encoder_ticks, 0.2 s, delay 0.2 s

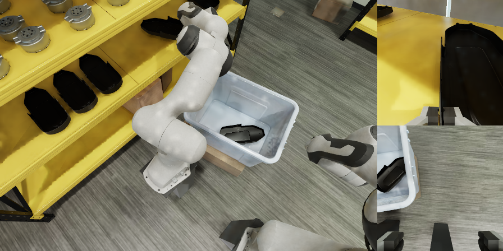R joints 16 -4 -11 -159 -2 155 47, 383 -215 557, 0 0 -100, 8 -100 0, 76. L joints 12 70 34 -71 19 134 -60, 557 765 453, -33 63 -70, 88 47 1, 4. Camera -146 26 1377, 31 29 -91, 68 -73 0
2225,2003,1927,236,2029,3816,2579,76,2186,2839,2438,1237,2261,3572,1361,4

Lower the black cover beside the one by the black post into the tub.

2225,2003,1927,236,2029,3816,2579,76,2166,2777,2431,1192,2259,3540,1386,0
